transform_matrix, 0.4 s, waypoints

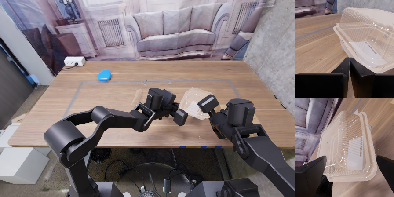R 292 -211 173, 88 12 -46, -32 -56 -76, 77. L 354 -110 137, 54 -78 -33, -79 -60 12, 0. Camera -64 31 633, 68 0 -73, -1 -100 -1
right matrix: 0.350 -0.324 0.879 0.292 -0.817 -0.564 0.117 -0.211 0.458 -0.759 -0.462 0.173; gripper: 0.077
left matrix: 0.294 -0.792 0.535 0.354 -0.197 -0.598 -0.777 -0.110 0.935 0.123 -0.332 0.137; gripper: 0.000

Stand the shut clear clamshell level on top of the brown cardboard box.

right matrix: 0.201 -0.404 0.893 0.278 -0.859 -0.511 -0.038 -0.286 0.471 -0.759 -0.449 0.175; gripper: 0.073
left matrix: 0.239 -0.877 0.417 0.353 -0.185 -0.463 -0.867 -0.200 0.953 0.130 -0.273 0.142
